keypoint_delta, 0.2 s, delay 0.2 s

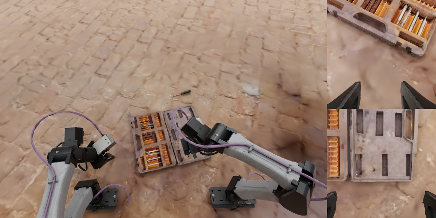R 139 731 311, -5 92 38, 97 -5 25, 90. L -245 769 277, 48 81 33, 64 -6 -77, 42. Camera 933, 0 83 56, 100 0 0

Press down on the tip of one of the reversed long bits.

R399563470505502502506499495 L546582481527473462583466462
